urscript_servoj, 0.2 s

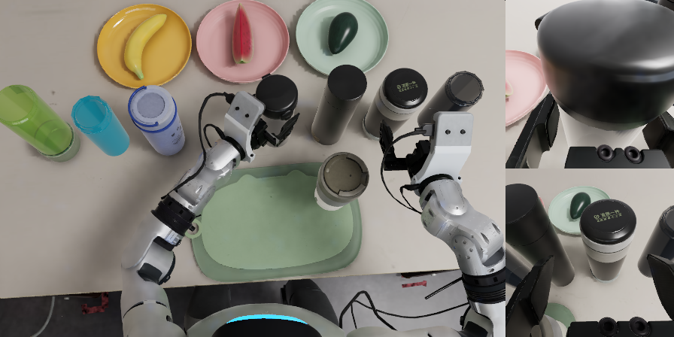R joints -16 -73 -8 -21 104 46 -34, 346 -236 217, 90 6 -43, 3 -100 -7, 82. L joints -46 23 -38 18 -45 18 -4, 421 -37 124, 72 -66 -22, -68 -74 3, 65. Camera 76 16 939, 27 0 -96, -1 -100 0
servoj([-0.2742, -1.2782, -0.1483, -0.3730, 1.8160, 0.7968, -0.5986]) # right
rq_move(2) # right
servoj([-0.8018, 0.4033, -0.6711, 0.3194, -0.7800, 0.3165, -0.0660]) # left
rq_move(52) # left

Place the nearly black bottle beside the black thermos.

rq_move(0) # right
servoj([-0.8031, 0.3879, -0.6924, 0.3446, -0.7527, 0.2906, -0.0735]) # left
rq_move(180) # left
